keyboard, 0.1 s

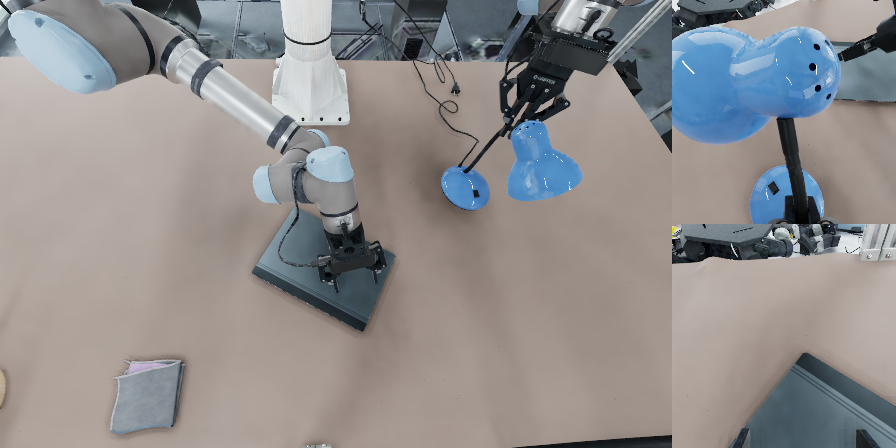R 78 650 143, 24 82 -52, -97 15 -21, 87. L 382 434 421, -17 91 -39, -92 0 39, 13. Camera 704, 4 91 42, 100 -5 0

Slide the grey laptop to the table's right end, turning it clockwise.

R> d8 w7 k2 q5 j2 L> x13
